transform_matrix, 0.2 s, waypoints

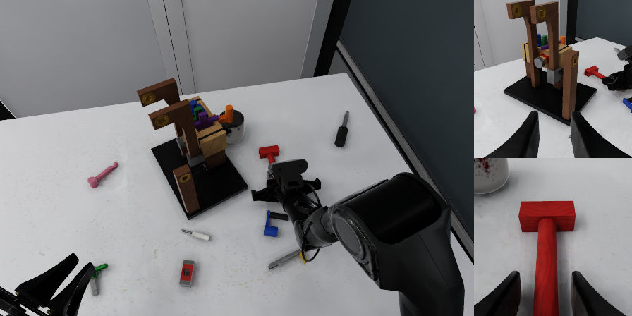R 453 -220 18, 88 3 -48, 3 -100 -1, 34. L 226 153 220, 82 -54 -18, -55 -84 -1, 24. Camera 81 -54 646, 57 -9 -81, -16 -99 0
right matrix: 0.478 0.033 0.877 0.453 0.011 -0.999 0.031 -0.220 0.878 -0.005 -0.479 0.018; gripper: 0.034
left matrix: 0.144 -0.548 0.824 0.226 -0.105 -0.837 -0.538 0.153 0.984 -0.009 -0.178 0.220; gripper: 0.024

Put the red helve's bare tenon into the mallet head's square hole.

right matrix: 0.479 0.021 0.877 0.453 0.004 -1.000 0.022 -0.220 0.878 -0.007 -0.479 0.022; gripper: 0.000
left matrix: 0.147 -0.551 0.821 0.227 -0.104 -0.834 -0.541 0.152 0.984 -0.006 -0.180 0.220; gripper: 0.023
